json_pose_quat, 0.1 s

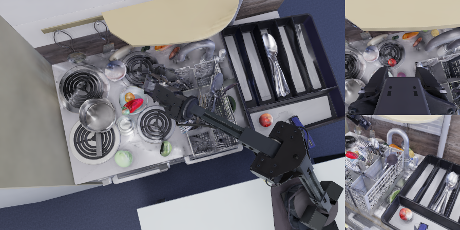R 415 253 208, 54 -8 -84, -23 -97 -5, 46. Camera 148 301 995, 19 -6 -98, -30 -95 0
{"arm": {"position": [0.415, 0.253, 0.208], "rotation": [0.009, 0.952, -0.118, 0.284], "gripper": 0.046}}

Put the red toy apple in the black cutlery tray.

{"arm": {"position": [0.432, 0.306, 0.179], "rotation": [0.020, 0.937, -0.136, 0.322]}}
